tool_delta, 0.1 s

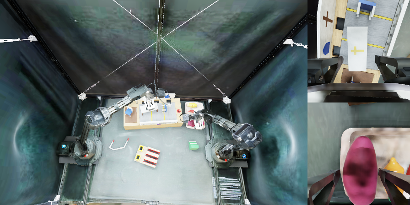R 350 1214 401, 0 100 0, 3 0 100, 64. L -8 1049 477, 11 99 2, 28 -1 -96, 64. Camera 1249, 2 90 43, 100 -3 0

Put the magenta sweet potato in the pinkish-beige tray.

R500500500500500500501 L500500500500500500501
